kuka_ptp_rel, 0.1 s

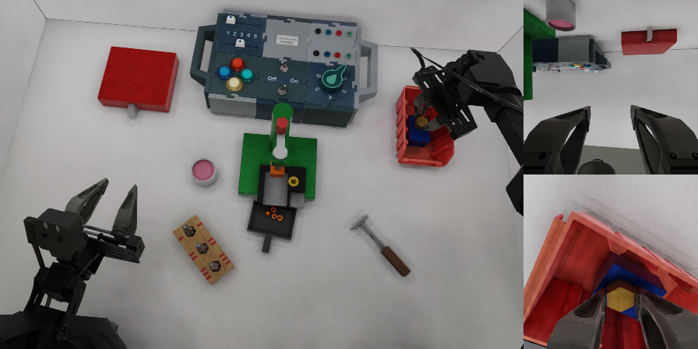R joints -3 47 -20 -1 64 58, 526 -309 49, -2 0 -100, -86 -51 1, 24. L joints -9 -10 85 1 -56 0, 288 253 184, 94 -15 -31, 16 99 0, 45. Camera 154 16 774, 29 1 -96, 9 -100 1

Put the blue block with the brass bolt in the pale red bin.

R: PTP_REL {A1 0.00, A2 0.02, A3 -0.04, A4 0.01, A5 0.13, A6 0.10}
R: GRIP(37.9)
L: GRIP(46.4)
